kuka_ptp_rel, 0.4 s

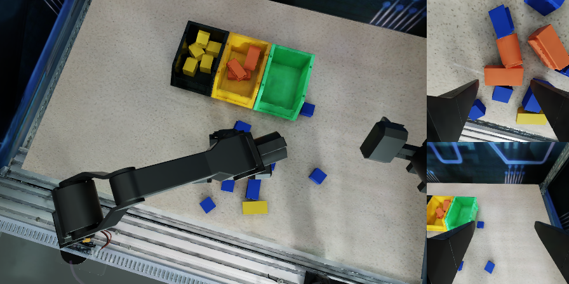R joints 0 70 74 -45 -1 0, 352 -302 289, 75 3 -66, 2 -100 -2, 86. L joints -56 120 93 -63 0 -75, 223 -20 52, -1 0 -100, 33 -95 0, 75. Camera 150 0 750, 19 5 -98, 26 -97 0

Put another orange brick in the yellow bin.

L: PTP_REL {A1 0.03, A2 1.06, A3 -2.17, A4 3.21, A5 0.00, A6 0.05}
L: GRIP(76.4)
